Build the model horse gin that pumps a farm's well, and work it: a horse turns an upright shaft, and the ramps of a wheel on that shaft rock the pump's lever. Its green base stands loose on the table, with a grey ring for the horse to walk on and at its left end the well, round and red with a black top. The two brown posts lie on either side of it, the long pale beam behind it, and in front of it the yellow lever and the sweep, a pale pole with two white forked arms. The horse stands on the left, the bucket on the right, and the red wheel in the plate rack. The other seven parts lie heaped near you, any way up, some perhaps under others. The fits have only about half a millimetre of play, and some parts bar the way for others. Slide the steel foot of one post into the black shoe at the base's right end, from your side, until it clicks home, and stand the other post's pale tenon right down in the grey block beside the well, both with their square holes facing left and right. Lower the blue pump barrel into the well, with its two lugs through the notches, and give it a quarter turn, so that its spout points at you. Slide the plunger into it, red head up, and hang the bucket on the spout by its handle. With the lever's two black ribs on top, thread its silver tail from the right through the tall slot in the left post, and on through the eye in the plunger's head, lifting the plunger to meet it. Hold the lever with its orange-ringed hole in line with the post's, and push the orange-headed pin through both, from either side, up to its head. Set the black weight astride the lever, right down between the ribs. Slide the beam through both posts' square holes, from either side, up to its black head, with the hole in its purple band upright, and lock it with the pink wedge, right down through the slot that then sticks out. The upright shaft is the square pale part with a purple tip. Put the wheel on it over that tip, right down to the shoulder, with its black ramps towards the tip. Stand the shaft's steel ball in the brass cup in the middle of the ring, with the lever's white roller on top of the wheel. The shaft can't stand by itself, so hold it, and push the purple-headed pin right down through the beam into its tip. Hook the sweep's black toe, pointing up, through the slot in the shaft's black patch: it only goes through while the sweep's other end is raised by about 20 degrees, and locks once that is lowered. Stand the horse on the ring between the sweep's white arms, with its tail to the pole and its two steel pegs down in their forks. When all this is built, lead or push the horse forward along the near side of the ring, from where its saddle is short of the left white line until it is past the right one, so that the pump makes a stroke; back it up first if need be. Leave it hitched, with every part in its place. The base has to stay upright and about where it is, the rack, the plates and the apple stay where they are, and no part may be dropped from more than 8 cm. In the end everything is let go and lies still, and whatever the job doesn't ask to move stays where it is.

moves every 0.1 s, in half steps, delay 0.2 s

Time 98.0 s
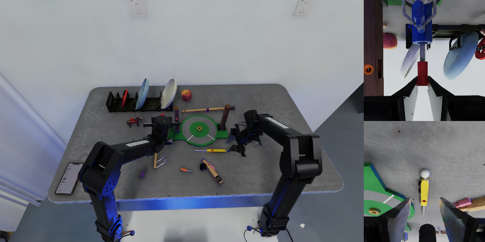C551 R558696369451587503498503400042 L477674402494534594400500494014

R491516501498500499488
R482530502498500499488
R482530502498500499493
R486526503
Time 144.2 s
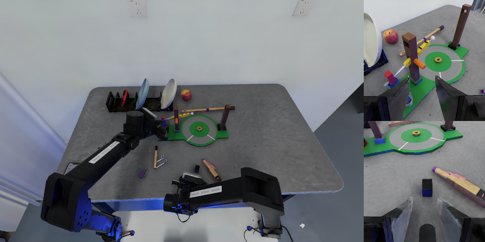C551 R516698331520552583597504474036 L484663379559548565574499433037

R507498498503502492500
R508496503502500494500
R508496503
R508496503
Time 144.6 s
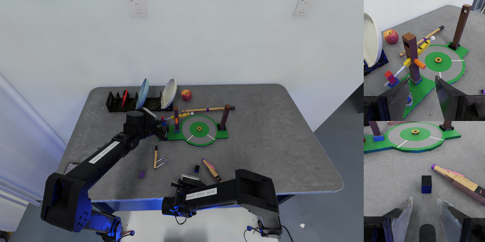C551 R516698330522551583596502473036 L484663379559548565574499433037

R506494502
R506494502
R503496503
hold
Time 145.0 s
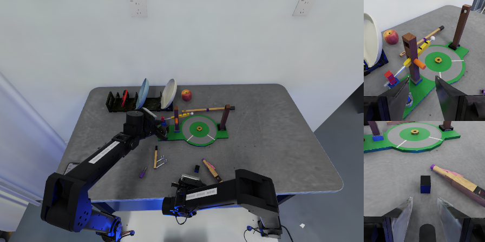C551 R517698330523551583596500474036 L484663379559548565574499433037

hold
hold
hold
R505510517
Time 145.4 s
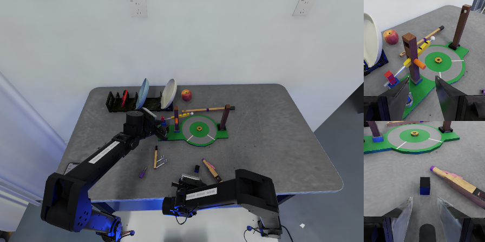C551 R517698331523550583596500474036 L484663379559548565574499433037

R509518529
R506516525502500501500
R499512521
R499512521
R501514520
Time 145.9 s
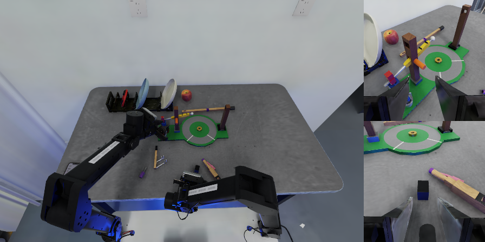C551 R519700335523550584596500473036 L484663379559548565574499433037

R501512515
R498508510
R498508510
R500510513
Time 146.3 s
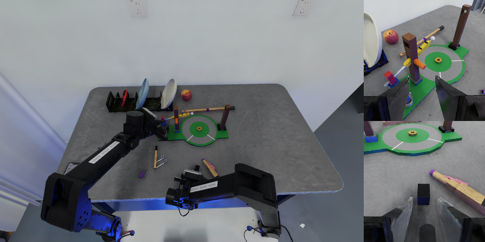C551 R519702338523550584596500473036 L484663379559548565574499433037

R501510513
R500508513
R498506506
R497502503
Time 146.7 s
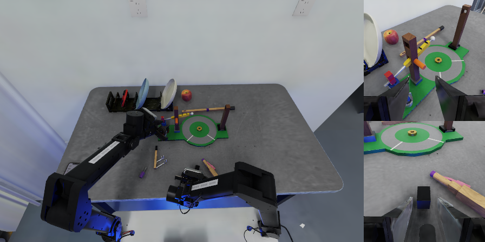C551 R520704341523550584596500473036 L484663379559548565574499433037

hold
hold
hold
hold
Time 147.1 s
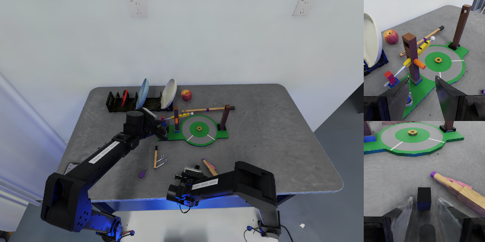C551 R520704341523550584596499473036 L484663379559548565574499433037

hold
hold
hold
R500502500501500498464 L471500498500494500500
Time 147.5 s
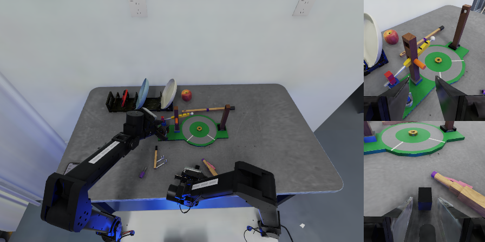C551 R520704341523550584596500473036 L484663379559548565574499433037

R500502500501500498464 L439500497500486500500
R500500500500500500479 L448502498498488499500
R500482500500500500481 L448506496498488499500
R499464502500500500481 L438508494498486499500
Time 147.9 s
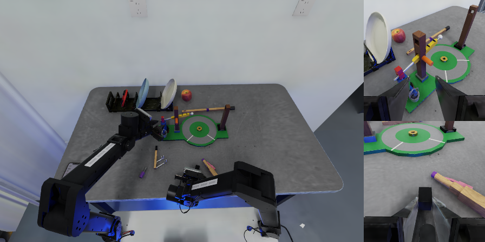C551 R520704341523549584596500473020 L476662380554547570579500438037

R498450506500500500481 L423504495498482499500
R499466504 L455502494498490499500
R494470521500496496490 L456504492498490499500
R488464543500492494490 L441504493498486499500
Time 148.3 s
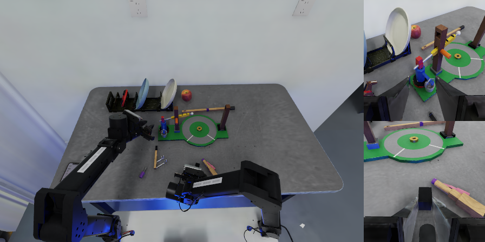C551 R519698342523549584596500473020 L464662379547547575585500447037

R479452556502490494490 L424506493497482501500
R482468536501492496490 L455504494498490499500
R484470539500492494490 L462506492498494499500
R481464551500490494490 L453506493498492499500
